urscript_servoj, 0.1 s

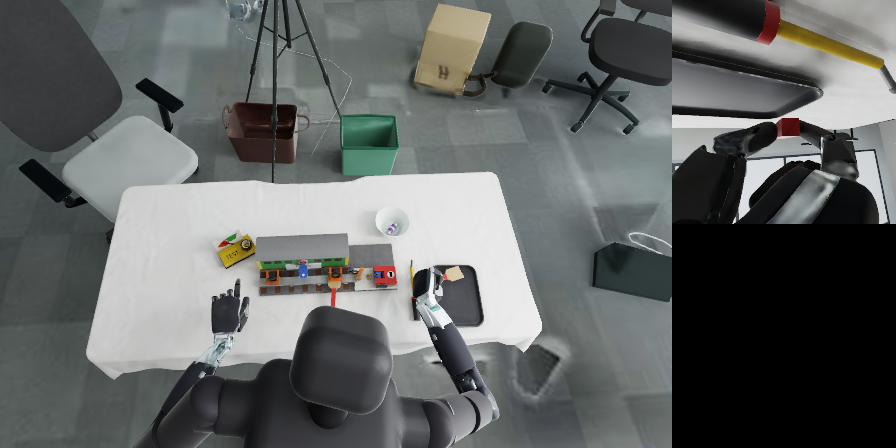R joints -22 -43 21 -101 109 -6 47, 403 -309 57, 50 -63 -60, 81 58 7, 14, tips 17 22 127, 21 68 146, 6 39 86, -11 34 83, -29 33 81. L joints 15 28 -16 -129 -79 33 -3, 296 264 161, 83 13 -55, 52 20 83, 53, tips -36 -2 127, -36 79 145, -11 34 85, 6 36 82, 22 39 80. Camera -10 -12 1197, 46 2 -89, 7 -100 2
servoj([-0.3849, -0.7588, 0.3610, -1.7551, 1.9078, -0.1077, 0.8147]) # right
rq_move(219) # right
set_thumb([0.017, 0.022, 0.127]) # right
set_index([0.021, 0.068, 0.146]) # right
set_middle([0.006, 0.039, 0.086]) # right
set_ring([-0.011, 0.034, 0.083]) # right
set_little([-0.029, 0.033, 0.081]) # right
servoj([0.2645, 0.4953, -0.2770, -2.2597, -1.3832, 0.5731, -0.0451]) # left
rq_move(116) # left
set_thumb([-0.036, -0.002, 0.127]) # left
set_index([-0.036, 0.079, 0.145]) # left
set_middle([-0.011, 0.034, 0.085]) # left
set_ring([0.006, 0.036, 0.082]) # left
set_little([0.022, 0.039, 0.080]) # left

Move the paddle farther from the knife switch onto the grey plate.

servoj([-0.4331, -0.7388, 0.3379, -1.6742, 1.8988, -0.1205, 0.8523]) # right
rq_move(255) # right
rq_move(98) # left
set_thumb([-0.036, -0.001, 0.128]) # left
